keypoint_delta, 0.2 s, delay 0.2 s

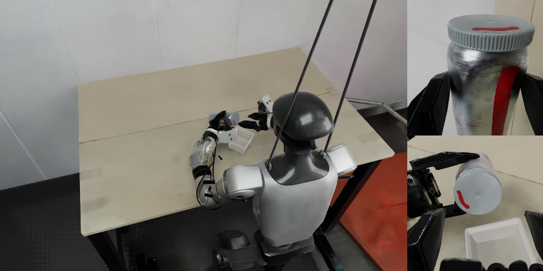R 158 797 797, -79 39 48, 59 24 77, 67. L 87 824 831, 50 1 87, 33 92 -20, 54. Camera 944, 0 74 67, 100 0 0

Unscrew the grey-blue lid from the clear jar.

R498500500497499494500502502 L502502500487463508515539492
